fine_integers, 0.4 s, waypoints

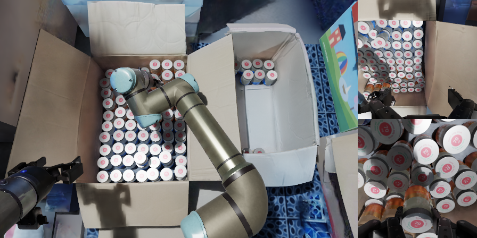R 735 179 154, 42 -16 -89, 35 94 0, 47. L 372 367 441, 48 -1 -88, -1 100 -1, 88. Camera 309 57 1073, 27 1 -96, 2 -100 -1
73498,17877,15367,4815,26382,-1090,4663,37155,36710,44063,-139,26370,-108,8758

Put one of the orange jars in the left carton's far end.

73585,17785,14799,4818,26386,-1095,631,37158,36714,44066,-140,26369,-106,8760
